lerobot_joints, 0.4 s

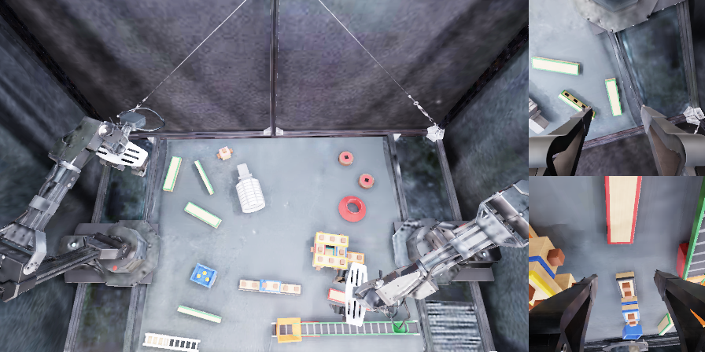R joints 31 -7 43 -20 40 -123, -128 -164 74, 5 33 -94, -98 21 2, 55. L joints 69 -29 27 0 91 -2, 189 402 236, 0 0 -100, 34 94 0, 56. Camera -188 18 1056, 40 2 -92, 0 -100 -2
{"right_j1.pos": 30.6, "right_j2.pos": -7.4, "right_j3.pos": 42.6, "right_j4.pos": -19.7, "right_j5.pos": 40.2, "right_j6.pos": -123.1, "right_grip.pos": 92, "left_j1.pos": 69.1, "left_j2.pos": -28.7, "left_j3.pos": 27.1, "left_j4.pos": 0.3, "left_j5.pos": 91.2, "left_j6.pos": -1.6, "left_grip.pos": 95}

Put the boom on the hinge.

{"right_j1.pos": 33.2, "right_j2.pos": -9.4, "right_j3.pos": 42.1, "right_j4.pos": -7.2, "right_j5.pos": 50.7, "right_j6.pos": -128.1, "right_grip.pos": 94, "left_j1.pos": 69.1, "left_j2.pos": -28.7, "left_j3.pos": 27.1, "left_j4.pos": 0.3, "left_j5.pos": 91.2, "left_j6.pos": -1.6, "left_grip.pos": 95}
